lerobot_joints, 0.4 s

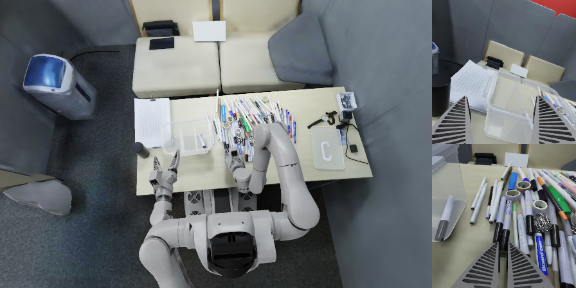R joints 28 6 -167 -138 131 77 -55, 417 -55 19, 68 12 -73, 18 -98 0, 13. L joints 141 -18 -10 -167 -18 31 -11, 354 272 207, 93 3 -37, 15 -94 31, 119. Camera 33 34 1272, 32 -1 -95, -6 -100 -1
{"right_j1.pos": 28.4, "right_j2.pos": 6.4, "right_j3.pos": -166.9, "right_j4.pos": -137.5, "right_j5.pos": 131.5, "right_j6.pos": 77.3, "right_j7.pos": -55.5, "right_grip.pos": 11, "left_j1.pos": 140.6, "left_j2.pos": -18.2, "left_j3.pos": -10.2, "left_j4.pos": -167.0, "left_j5.pos": -17.8, "left_j6.pos": 30.7, "left_j7.pos": -10.5, "left_grip.pos": 99}

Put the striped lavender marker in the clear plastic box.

{"right_j1.pos": 31.6, "right_j2.pos": 5.9, "right_j3.pos": -166.1, "right_j4.pos": -140.7, "right_j5.pos": 131.6, "right_j6.pos": 77.2, "right_j7.pos": -55.9, "right_grip.pos": 6, "left_j1.pos": 140.6, "left_j2.pos": -18.2, "left_j3.pos": -10.2, "left_j4.pos": -167.0, "left_j5.pos": -17.8, "left_j6.pos": 30.7, "left_j7.pos": -10.5, "left_grip.pos": 99}
